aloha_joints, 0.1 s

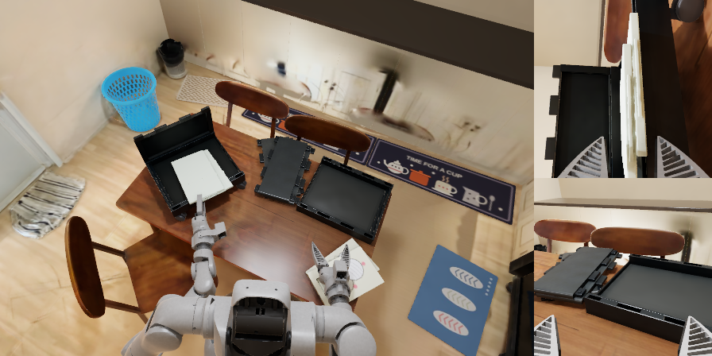R joints -128 4 7 -163 5 -17 7, 336 -249 213, 93 2 -38, 1 -100 -3, 119. L joints 75 33 25 -127 68 52 -6, 532 291 146, 95 23 -21, -19 -11 -98, 46. Camera -142 -9 1416, 54 1 -84, 6 -100 2
[1.306, 0.572, 0.440, -2.209, 1.184, 0.901, -0.110, 0.39, -2.230, 0.062, 0.126, -2.836, 0.095, -0.296, 0.116, 0.99]

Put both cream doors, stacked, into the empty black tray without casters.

[1.409, 0.652, 0.418, -2.353, 1.222, 0.928, -0.189, 0.40, -2.230, 0.062, 0.126, -2.836, 0.095, -0.296, 0.116, 0.99]
